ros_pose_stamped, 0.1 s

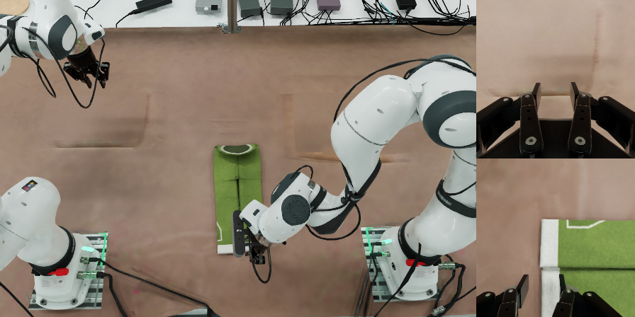R 8 -31 43, -2 29 -96, 100 4 -1, 42. L 514 453 211, -1 0 -100, -3 -100 0, 42. Camera -233 20 1125, 45 -2 -89, -3 -100 1
right_pose: {position: {x: 0.0076, y: -0.0306, z: 0.0428}, orientation: {x: -0.686, y: -0.713, z: -0.100, w: 0.109}}
right_gripper: {position: 0.0424}
left_pose: {position: {x: 0.5141, y: 0.4534, z: 0.2113}, orientation: {x: 1.000, y: -0.016, z: -0.003, w: 0.002}}
left_gripper: {position: 0.0417}

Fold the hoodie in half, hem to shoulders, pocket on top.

right_pose: {position: {x: 0.0087, y: -0.0128, z: 0.0479}, orientation: {x: -0.691, y: -0.706, z: -0.108, w: 0.115}}
right_gripper: {position: 0.0428}
left_pose: {position: {x: 0.5141, y: 0.4533, z: 0.2111}, orientation: {x: 1.000, y: -0.016, z: -0.003, w: 0.002}}
left_gripper: {position: 0.0421}
